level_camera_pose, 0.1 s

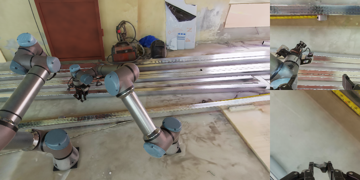R -436 942 1055, 0 100 0, -63 0 -78, 30. L -540 583 927, -5 88 47, -99 2 -14, 88. Camera 1003, 0 62 78, 100 0 0
R391735514500600500437500422030 L365646482495588547401502486088

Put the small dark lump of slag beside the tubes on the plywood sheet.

R392727514500600500437500422000
